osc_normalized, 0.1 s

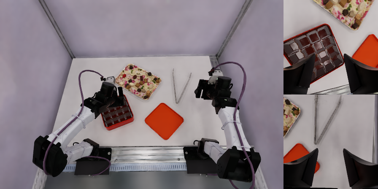R 307 -314 188, 80 9 -60, 2 -99 -11, 64. L 274 167 155, 66 -21 -72, -6 -97 23, 73. Camera -158 17 966, 50 1 -87, -1 -100 -2

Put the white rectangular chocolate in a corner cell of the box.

[0.011, -0.008, 0.003, -0.005, -0.006, 0.015, -0.25, 0.117, -0.100, -0.052, 0.033, 0.002, -0.030, -0.19]
